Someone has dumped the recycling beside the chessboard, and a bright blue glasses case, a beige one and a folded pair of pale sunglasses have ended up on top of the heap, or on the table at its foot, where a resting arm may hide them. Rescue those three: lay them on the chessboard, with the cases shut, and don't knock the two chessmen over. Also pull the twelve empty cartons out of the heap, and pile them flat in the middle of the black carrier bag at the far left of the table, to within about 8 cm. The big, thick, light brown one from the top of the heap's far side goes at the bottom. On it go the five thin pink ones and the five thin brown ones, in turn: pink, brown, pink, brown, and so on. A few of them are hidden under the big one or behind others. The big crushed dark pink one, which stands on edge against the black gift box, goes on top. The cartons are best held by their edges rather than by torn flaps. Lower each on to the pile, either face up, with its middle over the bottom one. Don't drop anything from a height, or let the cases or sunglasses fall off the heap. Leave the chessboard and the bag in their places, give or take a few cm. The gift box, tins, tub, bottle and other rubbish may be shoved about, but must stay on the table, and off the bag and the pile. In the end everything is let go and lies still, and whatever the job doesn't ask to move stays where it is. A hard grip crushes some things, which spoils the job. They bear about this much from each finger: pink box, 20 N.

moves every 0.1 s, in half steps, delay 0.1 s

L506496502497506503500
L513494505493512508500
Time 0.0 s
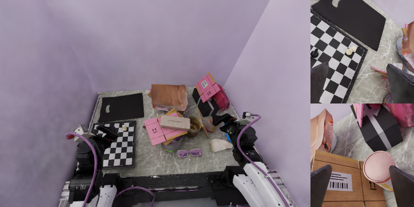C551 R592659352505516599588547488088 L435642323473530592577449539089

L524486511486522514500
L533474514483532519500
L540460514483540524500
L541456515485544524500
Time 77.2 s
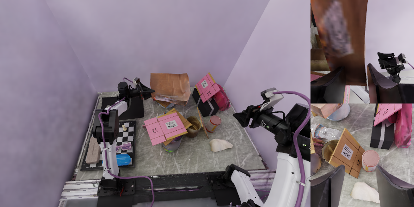C551 R593619334470534589595500532048 L495648396595499532500400499031

L501516504
L499514504
L501514504
L501514504
L501514503
L499514504
L499514504
L499512502
L502508501
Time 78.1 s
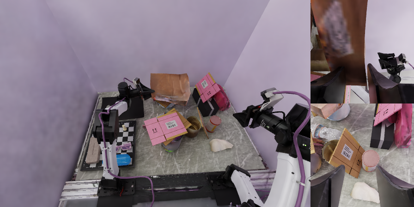C551 R593619334470534589595500532048 L495649396595500532500400499031

hold
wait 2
L486500497500492500490
L472500494500484500490
L448502486499470502490
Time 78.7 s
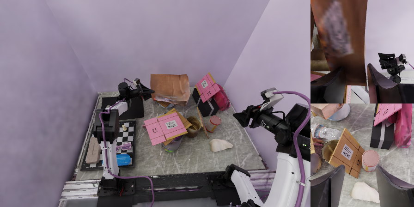C551 R593619334470534589595500532048 L495650396595500532500400499031

L428500477499458502490
L408480472505448504490
L399460473513442505490
L400456471517442506490
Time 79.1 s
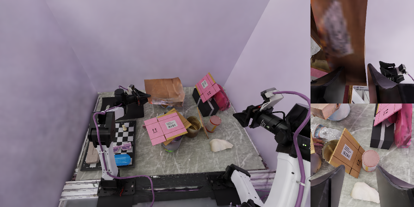C551 R593619334470534589595500532048 L484655392586504551501400507031

L404466470514442507490
L405478468513442507490
L404486470510442508490
L403488470510442508490
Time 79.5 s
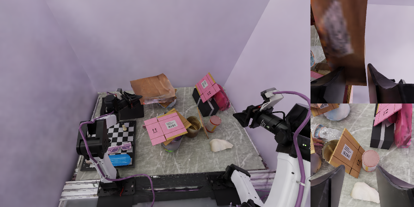C551 R593619334470534589595500532048 L470653388569505572502400505031

L400484471510440508490
L399482473510440508490
L399482473510440508490
L397484478510440508490
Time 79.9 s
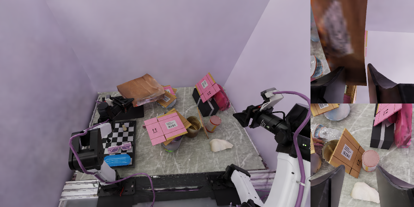C551 R593619334470534589595500532048 L456653384547507588504400506031

L397488480510440508490
L395490486510440508490
L393488490509440510490
L396488495507442509490
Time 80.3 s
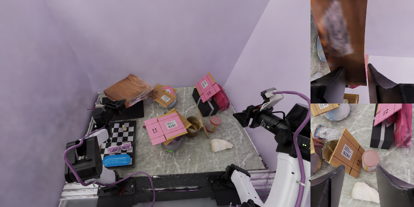C551 R593619334470534589595500532048 L443654382522509597505400508031

L397490497507442509490
L417514500504454508490
L436542501498464506490
L459564502494476504490
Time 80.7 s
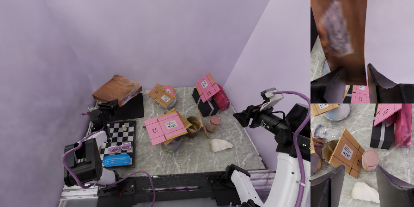C551 R593619334470534589595500532048 L431655384500509600507401509031

L473584503490484503490
L484592503486490504490
L491582501490494503490
L494550500496496505490
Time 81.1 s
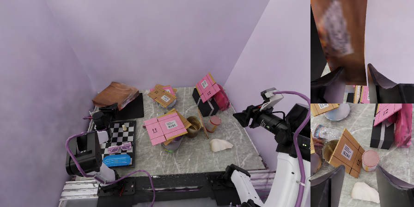C551 R593619334470534589595500532048 L428670386495520598505402520031

L496536499501498504490
L497528497501498504490
L497526497
L499528497501498504490
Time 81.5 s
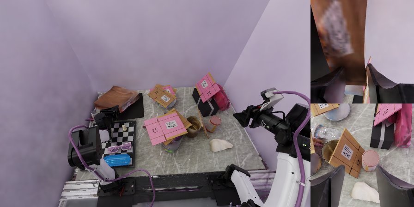C551 R593619334470534589595500532048 L427677386494523597505403523031

L497520497
L499514496503498503490
L498510495503498503490
L498510495
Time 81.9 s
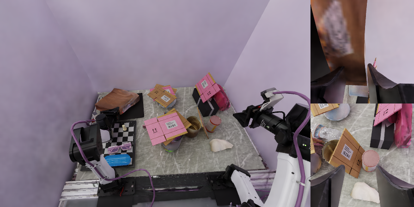C551 R593619334470534589595500532048 L427681387494525597505403526031

L499512497501498503490
L499510497
L499504496
L499496497505498504490
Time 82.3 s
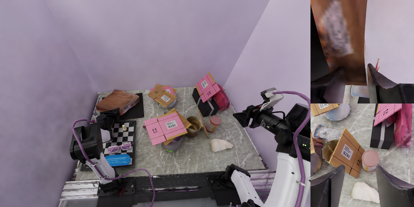C551 R593619334470534589595500532048 L427684387494527596505404528031

L499492497507498505490
L499492497507498505490
L501492496507498505490
L501494496
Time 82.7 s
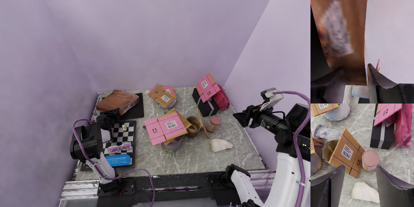C551 R593619334470534589595500532048 L427683387493526596506404526031

L502498494
L502504494
L501504496
hold
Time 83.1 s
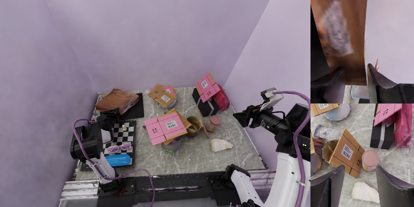C551 R593619334470534589595500532048 L427683387492524597507403524031

hold
hold
L501502498498502499540
L501502498498502499540
L501502498498502499540
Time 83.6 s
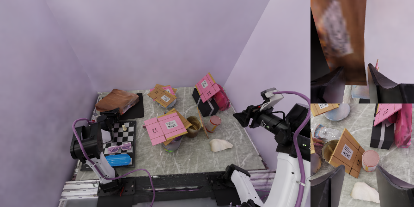C551 R593619334470534589595500532048 L427682387492523597507403524066

L501506498496500499520
L499506497496500499516
L499506497496500499511
L501506498
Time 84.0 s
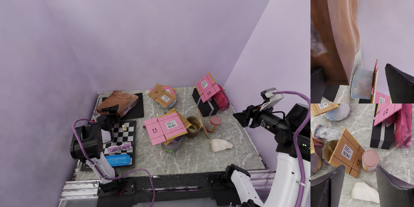C551 R593619334470534589595500532048 L427682387492523597507403524086

L501506498
L501506498
L501504498
L499512502491500497500
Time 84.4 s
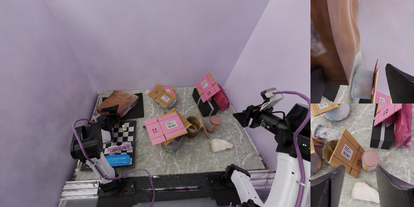C551 R593619334470534589595500532048 L427683386492524597507403525086

L499516508483498494500
L497526516472498490500
L495526526464496487500
L493522531460494486500
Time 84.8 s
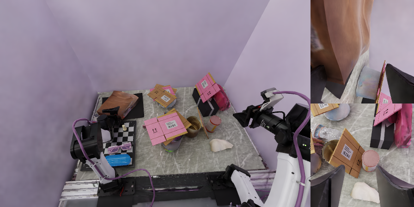C551 R593619334470534589595500532048 L427689387493537593504407537086

L494528528456494487500
L496524501458492487500
L495520477462492489500
L495506454470492489500
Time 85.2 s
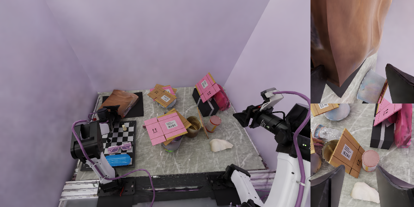C551 R593619334470534589595500532048 L427693389495554584499416554086

L493480449481494493500
L493444453493494495500
L493428453497496497500
L506428447500502494500
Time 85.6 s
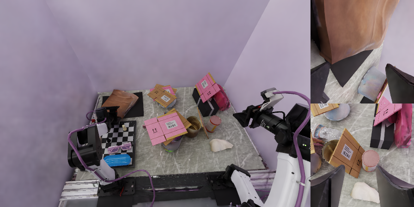C551 R593619334470534589595500532048 L427685384494557582497418557086

L518430443501508492500
L538450435505520487500
L555466428508528484500
L554486436507528486500
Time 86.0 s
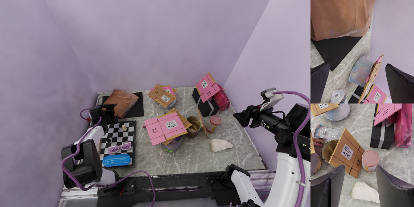C551 R593619334470534589595500532048 L430671376500551586498414551086

L561488437510534484500
L564478440514538484500
L555476447514534486500
L560468445519536488500
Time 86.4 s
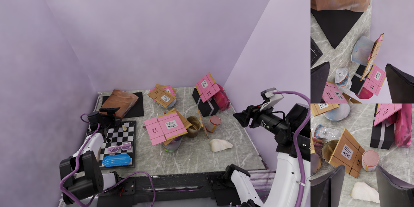C551 R593619334470534589595500532048 L438670367516547587499412547086

L564464444522538486500
L557472448519534488500
L560470445519538488500
L562468444523540489500
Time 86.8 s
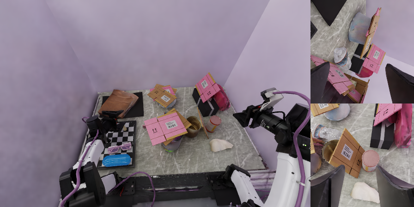C551 R593619334470534589595500532048 L446665360532538587501408540086

L554476449519536490500
L559476442520540490500
L562476439520542490500
L552482448518536491500
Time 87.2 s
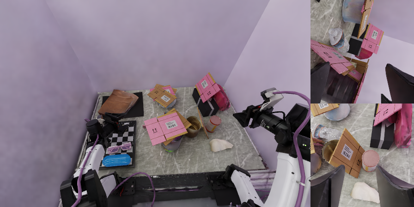C551 R593619334470534589595500532048 L454662352547529583502405531086

L557484440520540490500
L564484438522544491500
L556488443518538491500
L562486439520540492500
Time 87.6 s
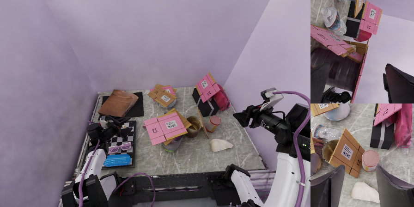C551 R593619334470534589595500532048 L461661345561520577503403523086

L566486434520544492500
L556492443515538493500
L558494438515542493500
L559496436515542493500
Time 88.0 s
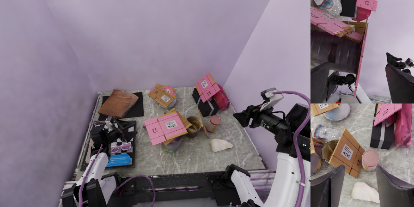C551 R593619334470534589595500532048 L469659338573512567505401513086

L552498442513538492500
L550500441511536493500
L543498450511532493500
L543502451508530494500
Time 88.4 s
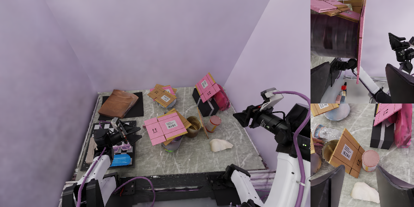C551 R593619334470534589595500532048 L476659330584506554504400504086

L537504456506528496500
L530506464503524497500
L523506472501520496500
L519510475499516497500
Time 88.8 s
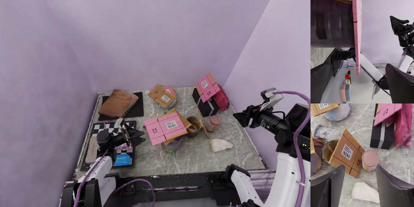C551 R593619334470534589595500532048 L482658325590502544504400497086

L517510476497514497500
L515510476497514497500
L516510478497514497500
L516510478495514496500
